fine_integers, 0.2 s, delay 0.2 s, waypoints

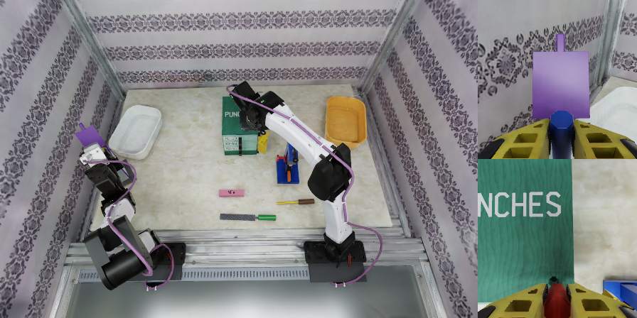R 409 -41 197, 49 0 -87, 0 -100 1, 14. L 299 495 197, 82 56 -8, 56 -83 0, 15. Camera -162 3 957, 49 1 -87, -1 -100 -2
40889,-4117,19721,30334,79,7920,1416,29917,49477,19701,-19686,-6028,-18072,1460

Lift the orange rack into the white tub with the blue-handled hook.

40332,-4026,22096,30468,100,8528,0,29195,49041,19680,-19773,-6078,-18052,0
